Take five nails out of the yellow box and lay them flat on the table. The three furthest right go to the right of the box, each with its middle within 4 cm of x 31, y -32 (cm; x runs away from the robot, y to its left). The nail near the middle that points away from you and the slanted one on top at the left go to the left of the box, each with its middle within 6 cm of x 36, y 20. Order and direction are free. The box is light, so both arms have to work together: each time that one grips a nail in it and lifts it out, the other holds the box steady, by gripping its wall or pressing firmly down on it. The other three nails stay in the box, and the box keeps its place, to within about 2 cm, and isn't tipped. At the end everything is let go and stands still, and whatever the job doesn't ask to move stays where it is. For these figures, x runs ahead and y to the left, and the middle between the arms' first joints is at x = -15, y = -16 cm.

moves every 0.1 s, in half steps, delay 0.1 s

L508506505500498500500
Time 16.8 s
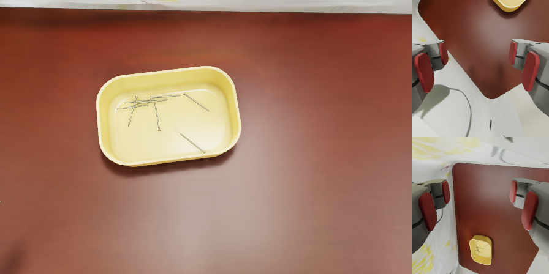C574 R626608297500594533504533406105e607564242 L427627274501596529576519437105e407584233

L519512513502496498500
L538524523502492496500e494508498
L553534532500490494500e500510500
L561546542500486494500
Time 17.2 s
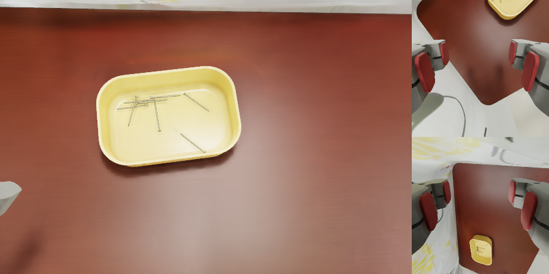C574 R626608297500594533504533406104e607564242 L432631278502595530579517441105e408586234

L578554550501482492500
L584558550501484492500
L586560550499484492500
L586558552499484492500
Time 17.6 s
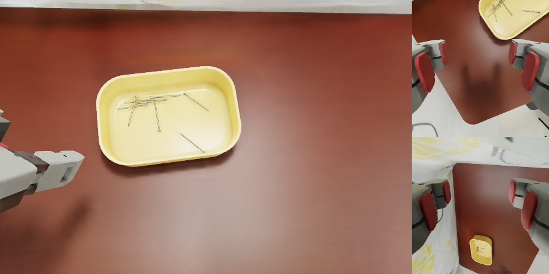C574 R626608297500594533504533406104e607564242 L449642289503595531587513452105e416591236

L584556552501484492500
L584558550501482492500
L586558550501482492500e566520503
L584556550501484492500e568514501
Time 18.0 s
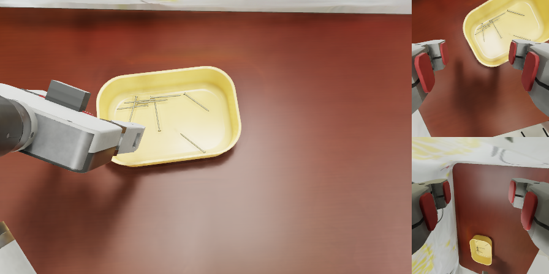C574 R626608297500594533504533406104e607564242 L467655301505594532593507465105e427595237

L584556548499484492500
L571546541500486494500
L559536534502488494500
L542524523502492496500
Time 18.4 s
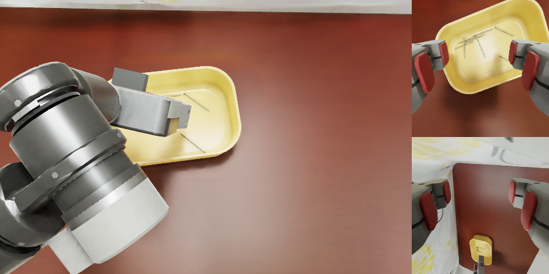C574 R626608297500594533504533406104e607564242 L482666311506594533597502477105e440596237

L527514512500496498500
L515504507
L506498502
L504498502
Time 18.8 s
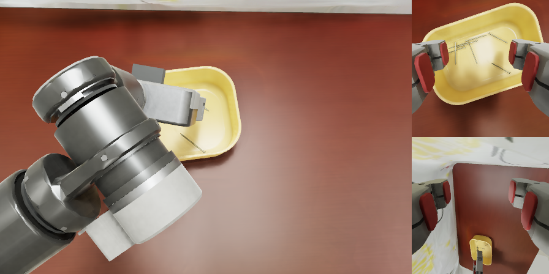C574 R626608297500594533504533406104e607564242 L487669313506594533598500480105e444595237

L504500502
L504498502
L504498500
hold
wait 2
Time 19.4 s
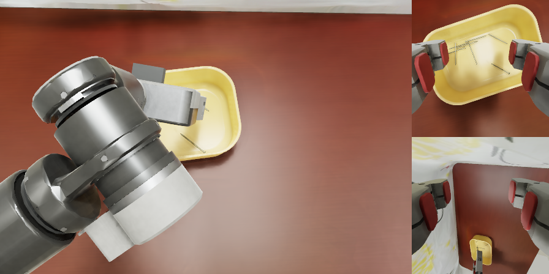C574 R626608297500594533504533406104e607564242 L487669314507594533598500480106e444595237

hold
L500500500500498500460
L500500500500498500460
L500502500500496500460
L498502500500496500460
L498502498498496500485
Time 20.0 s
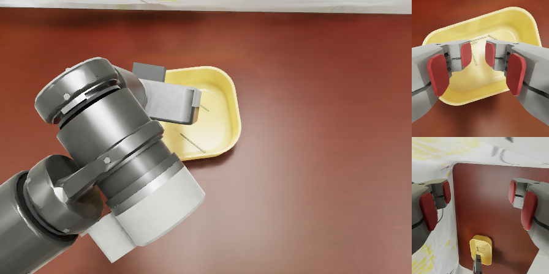C574 R626608297500594533504533406104e607564242 L487668314506594534598500482024e445595237

L498502498498494500488
L498502500500494500500
L498502500500494500500
L498502500498494500500
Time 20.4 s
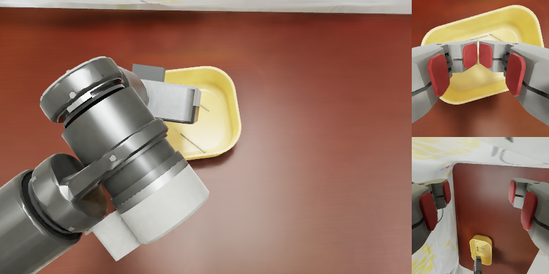C574 R626608297500594533504533406104e607564242 L487669314505594533599500484008e445595237

L498500500500494500500
L498500500500494500500
hold
L498502500500494500500
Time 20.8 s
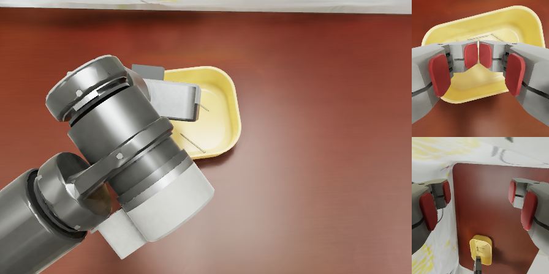C574 R626608297500594533504533406104e607564242 L486669314504594533599500487009e446594237

L498502500500492500500
L498502500498494500500
L498502500498494500500
hold
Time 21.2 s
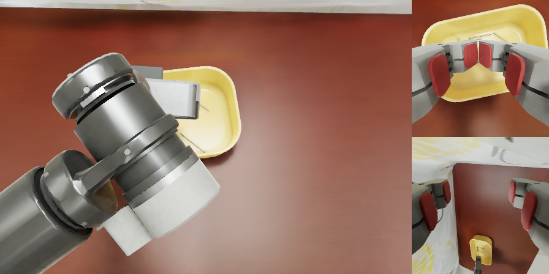C574 R626608297500594533504533406104e607564242 L485670313502595532600501491009e447593237

L498500498500494500500
L498502498500494500500
L498502500500494500500
L498502500500494500500
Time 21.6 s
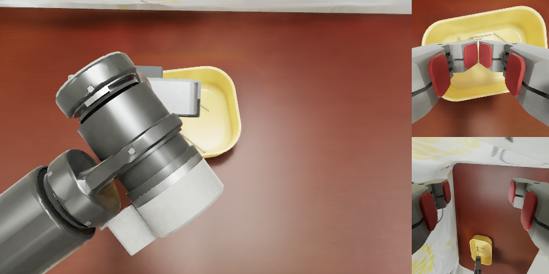C574 R626608297500594533504533406104e607564242 L485670313501595532600500494009e448593237

L498502500498494500500
L498502498498494500500
L498500500500494500500e496496502
hold
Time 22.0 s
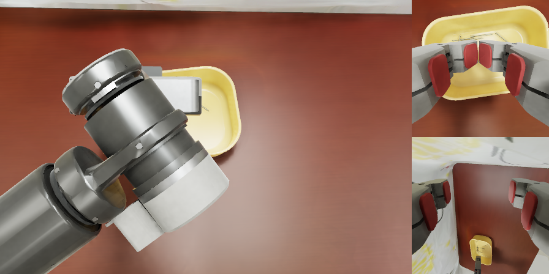C574 R626608297500594533504533406104e607564242 L485671313500595530600500498009e449592237

L496500500500494500500
L496502500500492500500
L498502500500494500500
L498500498498494500500
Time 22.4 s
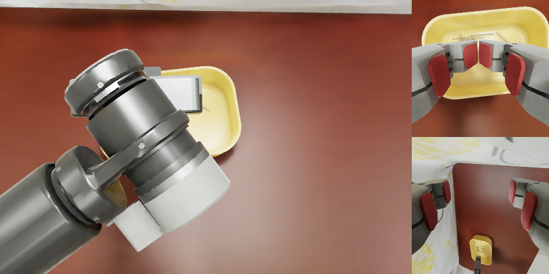C574 R626608297500594533504533406104e607564242 L485671313500595530600500501009e449591237

L498500500
L500502500500494500500
L498502498500494500500
L498502500500494500500
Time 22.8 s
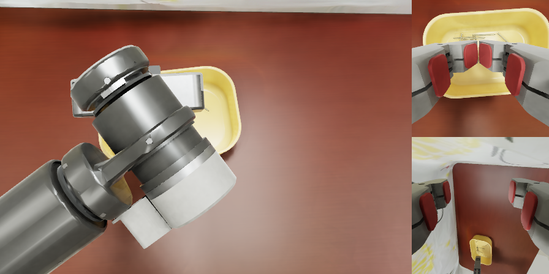C574 R626608297500594533504533406104e607564242 L484671313498595530600500504009e450590237

L498502500500494500500
L498502500498494500500
L498502500498494500500
L498500500500494500500
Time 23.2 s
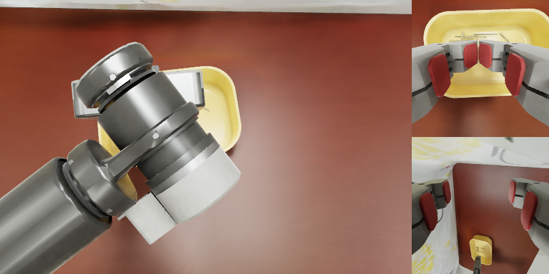C574 R626608297500594533504533406104e607564242 L484672313497596529600501508009e451589237

hold
L498502498500494500500
L498502500500494500500
L500502500500494500500
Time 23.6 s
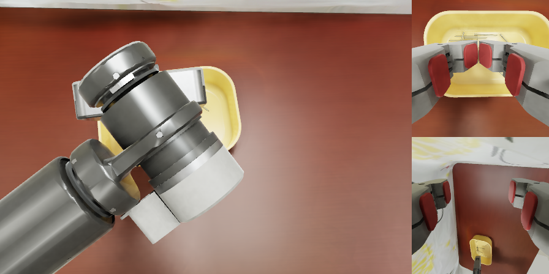C574 R626608297500594533504533406104e607564242 L484672313497596529599500511009e452588237

L498502498498494500500
L498502500498494500500
hold
L500502500500494500500
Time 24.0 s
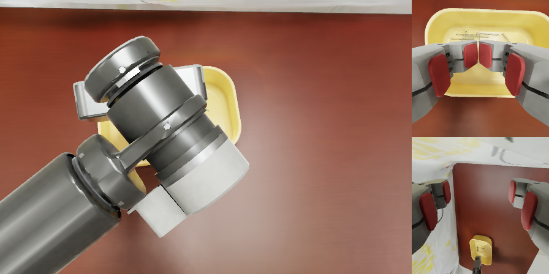C574 R626608297500594533504533406104e607564242 L483672313495596527599501514009e453587236

L498502500500494500500
L496512498
L496522498
L496540498
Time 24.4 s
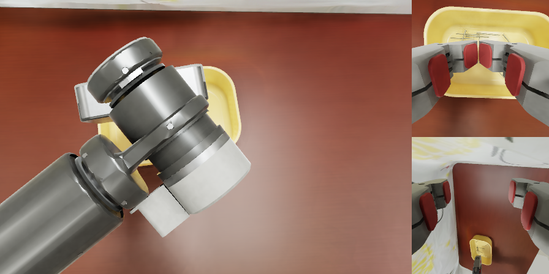C574 R626608297500594533504533406104e607564242 L483674312495596527599500516009e454588236

L498556498
L498546498
L498530498
L500514498
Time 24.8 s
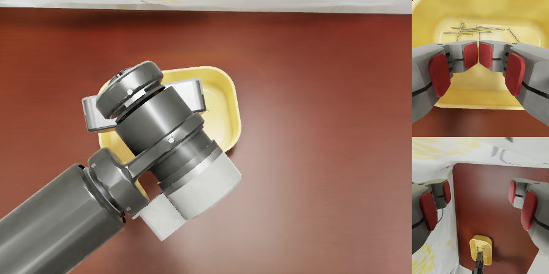C574 R626608297500594533504533406104e607564242 L483683312495596527599500516009e453593236

L500504500
hold
L498500500
hold
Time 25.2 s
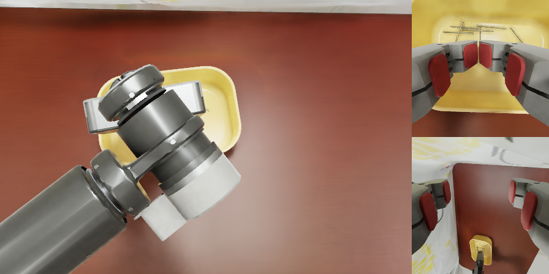C574 R626608297500594533504533406104e607564242 L483684312495596527599500517009e453593235

hold
hold
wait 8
L502508498498500500509
L504516498498500500509
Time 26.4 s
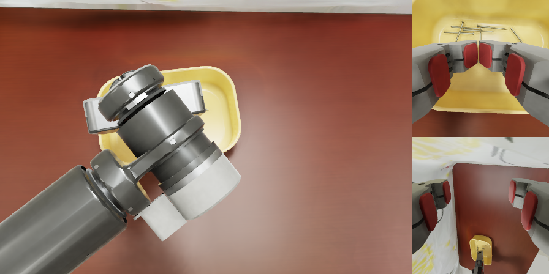C574 R626608297500594533504533406104e607564242 L483684312495596527599500517009e453593235

L506518498
L506520496498502498500
L504520496
L504516498498502500500e512484499
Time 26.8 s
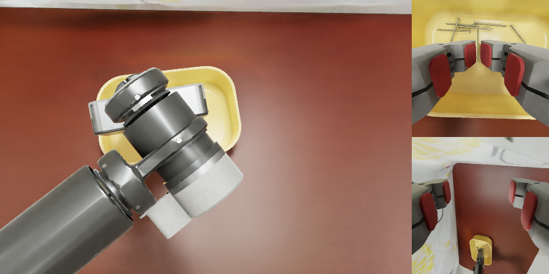C574 R626608297500594533504533406104e607564242 L484688312496596526599500516016e454593235

L502510498e512482499
hold
Le508492499
Le508492499
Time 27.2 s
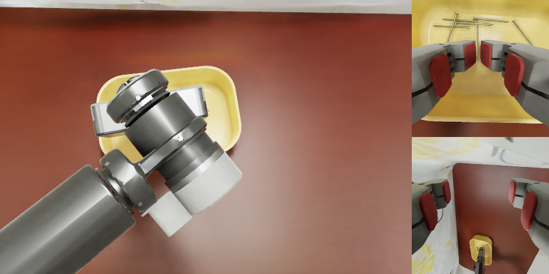C574 R626608297500594533504533406104e607564242 L484690312496597525599500516016e455592235

Le508492499
L500502498e504496500
L500504496e500502500
L498508498
L500508500
L500504500
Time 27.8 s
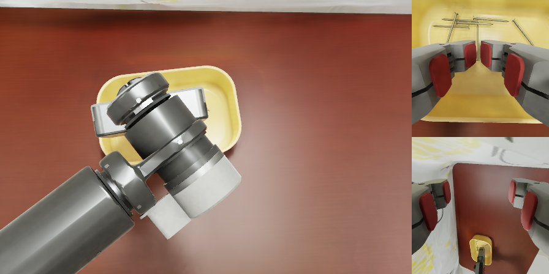C574 R626608297500594533504533406104e607564242 L484690312496597526599500515016e454593235

L500500500
L500500500
L504500496
L502494496
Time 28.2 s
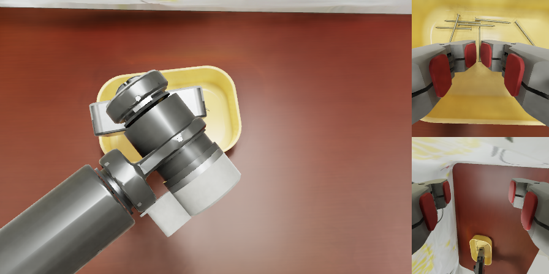C574 R626608297500594533504533406104e607564242 L484690312495597525599501516016e454592235

hold
hold
hold
hold
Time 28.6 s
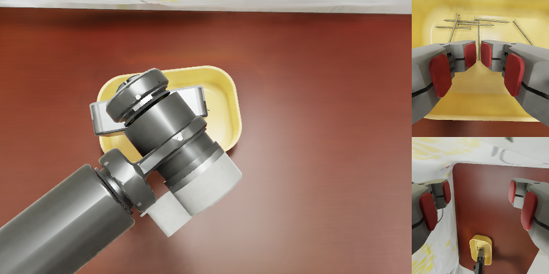C574 R626608297500594533504533406104e607564242 L484689312496597525599500515016e454592235

L500500500500500500493
L500500500500500500493
L500500500500500500506
hold
hold
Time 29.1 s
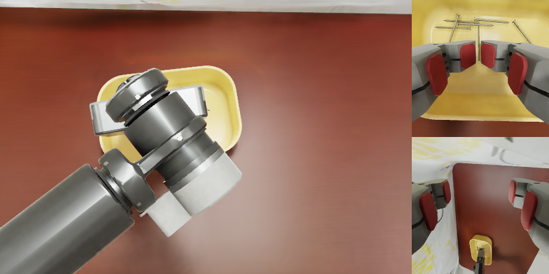C574 R626608297500594533504533406104e607564242 L484689312496597525599500516009e454592235

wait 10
L500502500
L500504498
hold
L502504498
L502504498
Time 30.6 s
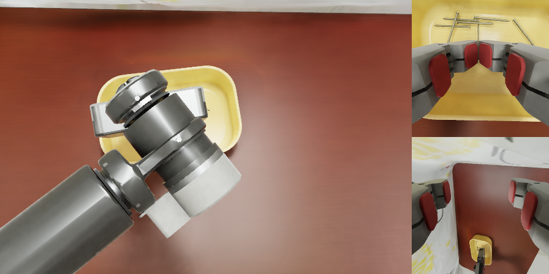C574 R626608297500594533504533406104e607564242 L484690311496597525599500516009e454593235

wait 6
L500502500
hold
hold
hold
hold
hold
L498502500
hold
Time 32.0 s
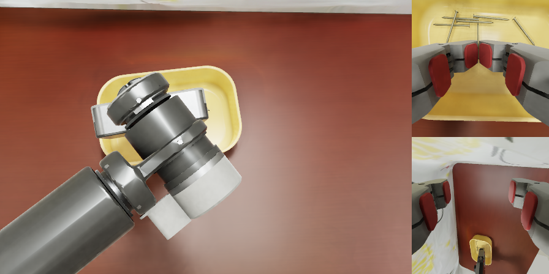C574 R626608297500594533504533406104e607564242 L484690311496597525599500516009e454593235

hold
L502502500
hold
hold
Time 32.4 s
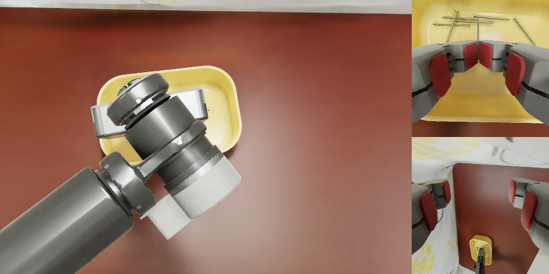C574 R626608297500594533504533406104e607564242 L484691311496597525599500516009e454593235

hold
hold
L500500498
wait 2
L500500498
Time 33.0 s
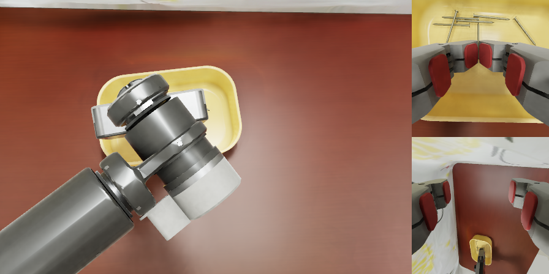C574 R626608297500594533504533406104e607564242 L484691311496597525599500516009e454594235

hold
hold
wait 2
L500500498
L500500496
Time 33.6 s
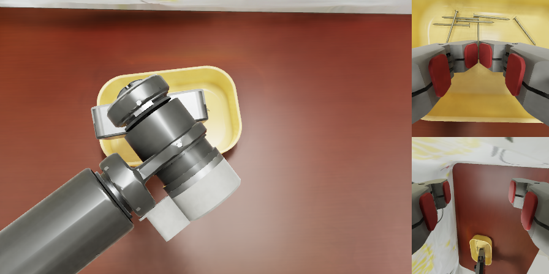C574 R626608297500594533504533406104e607564242 L484691311496597525599500516009e454594235

hold
L500500498
hold
hold
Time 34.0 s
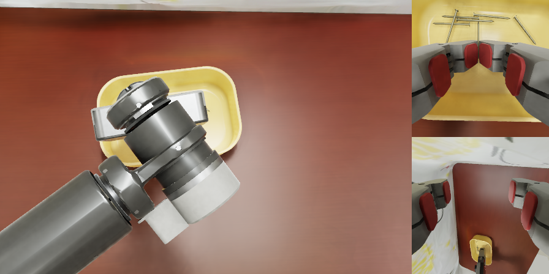C574 R626608297500594533504533406104e607564242 L484691310496597525599500516009e453595235

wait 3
L500500500
L500500502
hold
L500500502
hold
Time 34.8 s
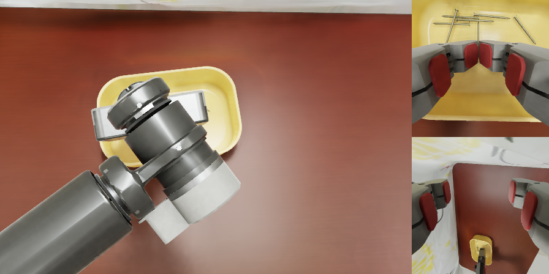C574 R626608297500594533504533406104e607564242 L484691310496597525599500516009e453595235

L500500502
L500500504
hold
hold
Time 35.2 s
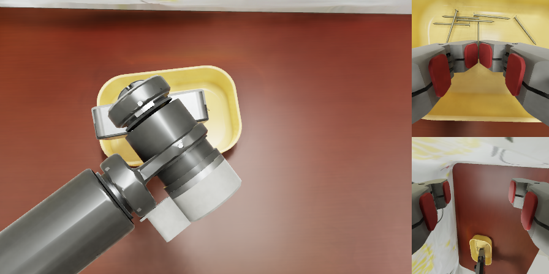C574 R626608297500594533504533406104e607564242 L484691311496597525599500516009e454594235

hold
hold
L500502500
hold
hold
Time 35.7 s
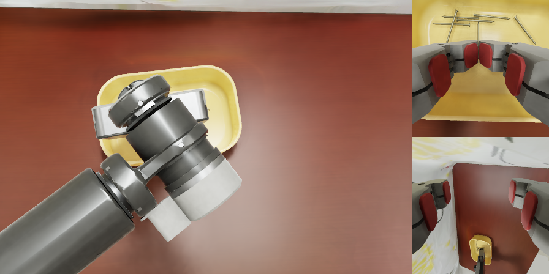C574 R626608297500594533504533406104e607564242 L484691311496597526599500515009e454594235

hold
hold
hold
hold
hold
L500502500
hold
hold
L500502500
hold
hold
hold
hold
hold
L500498500
hold
L500498500
L500496500
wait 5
L500498500
L500496500
L500494502
L500496500
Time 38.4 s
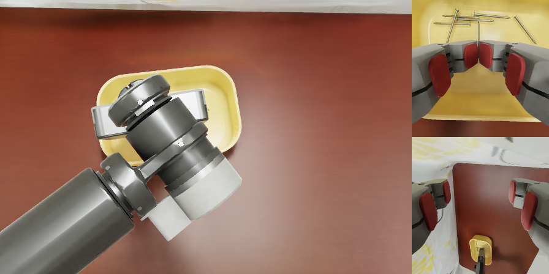C574 R626608297500594533504533406104e607564242 L484690311496597525599500516009e454594235

hold
hold
hold
hold
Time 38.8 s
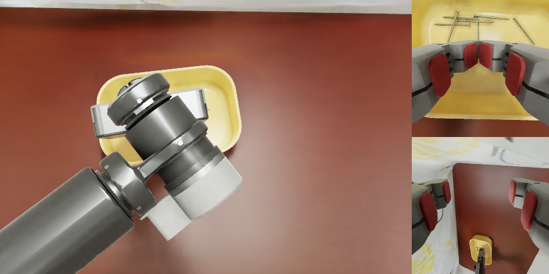C574 R626608297500594533504533406104e607564242 L484690311496597525599500515009e454593235

L500500502
L498500504
L498500504
L500498504
hold
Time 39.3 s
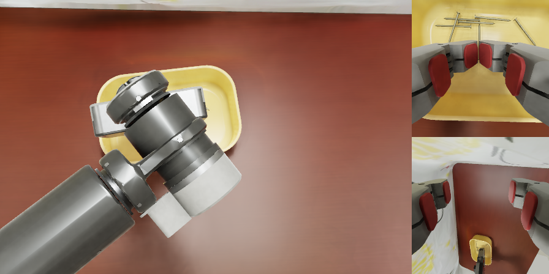C574 R626608297500594533504533406104e607564242 L484690311495597525599501516009e454592235

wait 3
L500502500
hold
L500504500
hold
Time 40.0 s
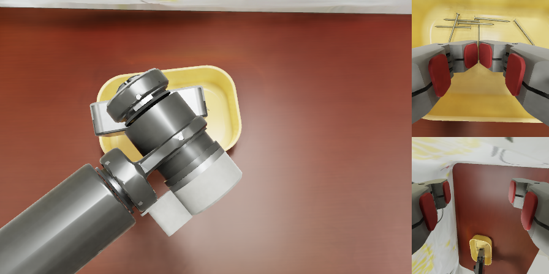C574 R626608297500594533504533406104e607564242 L484690312496597525599500516009e455592235

L500502500
L500504500
L500504500
L500504500
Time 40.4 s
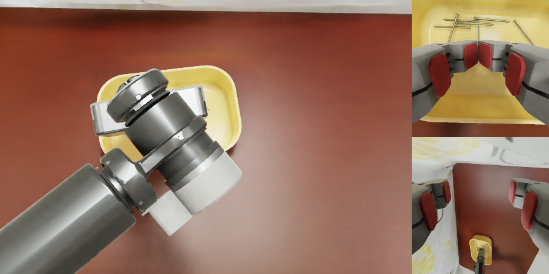C574 R626608297500594533504533406104e607564242 L484690312496597525599500516009e455592235

hold
L502504500
hold
hold
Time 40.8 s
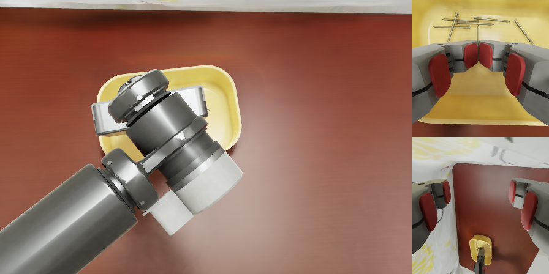C574 R626608297500594533504533406104e607564242 L484691312496597525599500516009e455592235

hold
hold
L500500498
L500500496
L500502496
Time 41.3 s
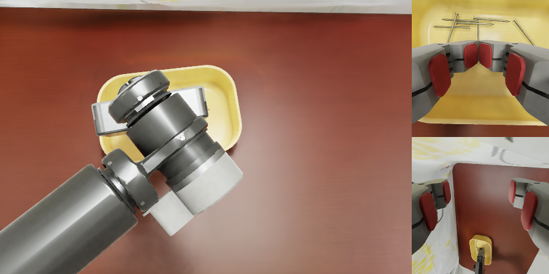C574 R626608297500594533504533406104e607564242 L484691312496597526599500515009e455592235

L500502496
L502500496
L502500496
hold
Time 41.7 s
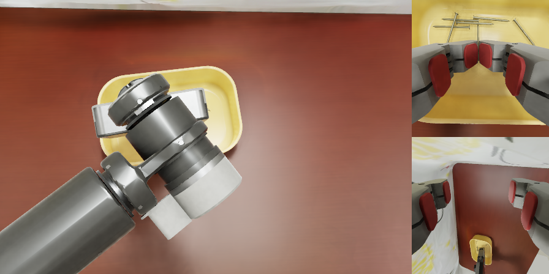C574 R626608297500594533504533406104e607564242 L485691311496597526599500515009e454593235

hold
hold
hold
L498490500500500500519
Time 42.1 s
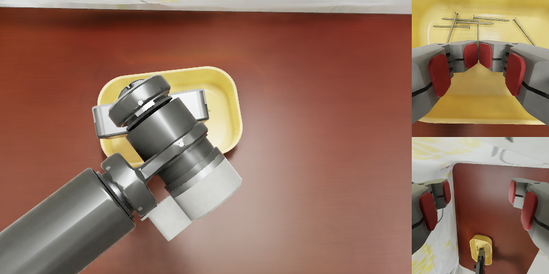C574 R626608297500594533504533406104e607564242 L485691311496597526599500515009e454594235

L498478502500500500519
L498484502500510500507
L498494502500520500500
L498498502500522500500
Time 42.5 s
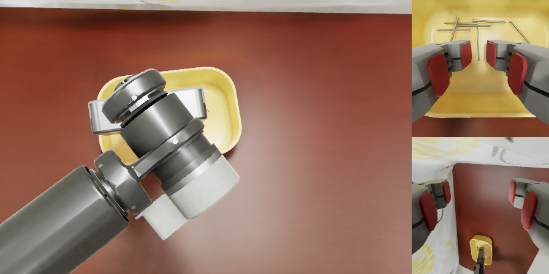C574 R626608297500594533504533406104e607564242 L484688311496597526599501512028e453593235

L498498500500522500500
L498498502500522500500
L498498502500522500500
L498498500500522500500
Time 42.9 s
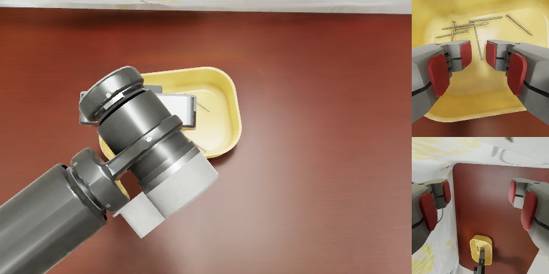C574 R626608297500594533504533406104e607564242 L484688311501597525600501493028e448595236

L498498500500522500500
L496500502500522500500
L496500502500522500500
L498498502500522500500
